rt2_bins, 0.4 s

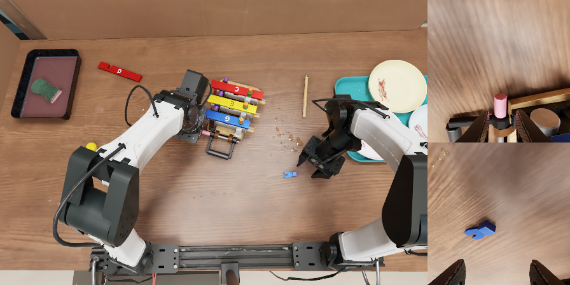R 229 -212 59, -26 30 -92, -66 -75 -5, 48. L 362 105 72, 21 -8 -97, 92 -32 23, 21. Camera 63 38 795, 33 2 -95, -2 -100 -3

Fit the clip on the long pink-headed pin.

0 128 126 127 126 137 68 125 128 128 128 128 128 128 199
